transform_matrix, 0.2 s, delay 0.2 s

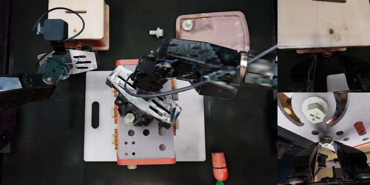R 8 28 179, -38 27 -88, -59 -81 1, 31. L 204 177 54, 64 -11 -76, 0 -99 15, 42. Camera 1 4 698, 12 1 -99, 0 -100 -1
right matrix: 0.713 -0.589 -0.380 0.008 -0.523 -0.808 0.270 0.028 -0.467 0.006 -0.884 0.179; gripper: 0.031
left matrix: 0.769 0.004 0.639 0.204 0.096 -0.989 -0.110 0.177 0.632 0.146 -0.761 0.054; gripper: 0.042

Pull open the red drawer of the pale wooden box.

right matrix: 0.712 -0.589 -0.382 0.008 -0.523 -0.808 0.271 0.028 -0.468 0.007 -0.884 0.179; gripper: 0.000
left matrix: 0.776 0.012 0.631 0.206 0.099 -0.990 -0.103 0.177 0.623 0.143 -0.769 0.053; gripper: 0.000
